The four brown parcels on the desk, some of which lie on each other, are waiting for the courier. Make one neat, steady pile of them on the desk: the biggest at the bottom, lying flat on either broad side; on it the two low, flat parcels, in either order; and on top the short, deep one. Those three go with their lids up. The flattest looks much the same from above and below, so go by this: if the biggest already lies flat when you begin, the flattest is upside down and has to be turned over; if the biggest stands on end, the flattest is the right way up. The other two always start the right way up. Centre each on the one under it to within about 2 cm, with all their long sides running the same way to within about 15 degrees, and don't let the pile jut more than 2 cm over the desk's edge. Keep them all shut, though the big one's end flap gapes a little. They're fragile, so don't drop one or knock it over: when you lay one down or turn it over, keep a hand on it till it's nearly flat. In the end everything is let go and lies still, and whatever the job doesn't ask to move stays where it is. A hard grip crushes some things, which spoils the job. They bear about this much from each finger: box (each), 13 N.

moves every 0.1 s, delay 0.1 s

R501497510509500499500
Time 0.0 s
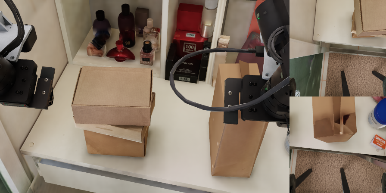C546 R545615346502591542599503490098 L444613354505591541600499491098

R501494521518501498500
R501499524526501498500
R501500525533500498500
R501505523536499498500
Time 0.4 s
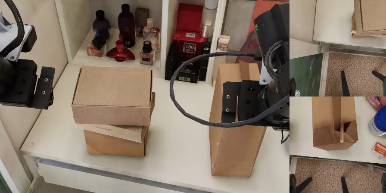C546 R545618349502585552599503490098 L444613354505591541600499491098

R500505525539499497500
R500506527539499497500
R499507528539500497500
R501507525535500498500
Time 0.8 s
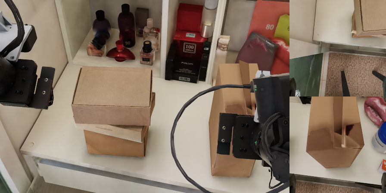C546 R546630351503568573600503493098 L444613354505591541600499491098

R501506522532500498500
R502502517524501498500
R503500512518501498500
R502497507510501500500
